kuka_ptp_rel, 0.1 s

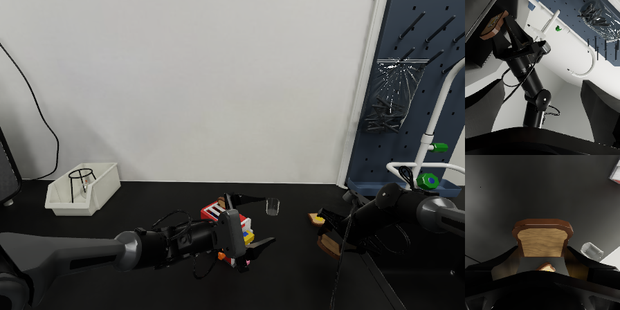R joints -5 112 -82 25 44 10, 466 -289 86, 44 26 -86, 40 80 44, 61. L joints -32 118 -73 48 -46 16, 407 -89 198, 36 -93 -2, 57 20 79, 85. Camera -1 -16 531, 92 0 -39, 0 -100 0

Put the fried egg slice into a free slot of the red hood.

R: PTP_REL {A1 0.55, A2 -0.55, A3 -0.03, A4 3.68, A5 0.63, A6 0.57}
R: GRIP(20.1)
L: GRIP(85.6)
